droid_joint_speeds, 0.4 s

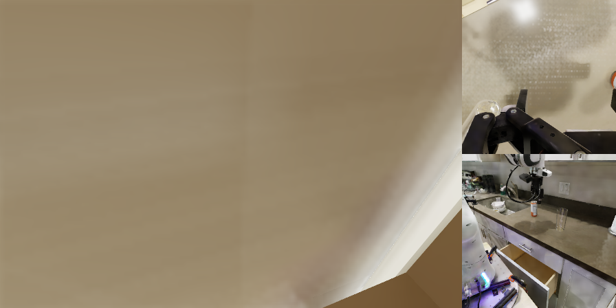R joints -5 -10 16 -130 8 122 23, 482 118 192, 0 7 -100, 25 97 7, 87. Camera 294 -947 997, 14 81 -58, 99 -17 0

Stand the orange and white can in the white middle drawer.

[0.08, 0.25, 0.12, 0.29, -0.13, -0.04, 0.29, 0.00]
